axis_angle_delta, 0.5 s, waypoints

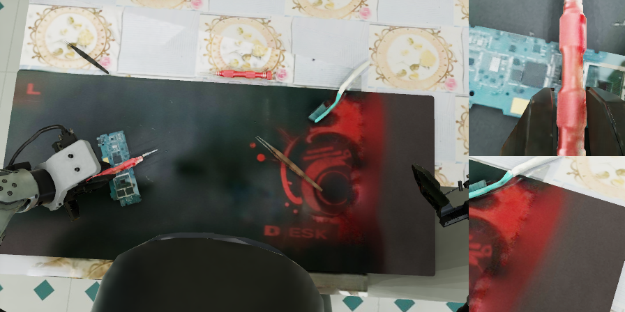R 244 -261 152, 72 38 -59, 41 -91 -8, 82. L 192 214 32, 34 -56 -76, -84 -54 2, 14. Camera 120 6 750, 16 2 -99, 11 -99 0

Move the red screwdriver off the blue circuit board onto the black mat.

left position: -0.2 3.5 2.1; rotation: 0.00 -0.03 1.00 37.3; gripper: 0.0
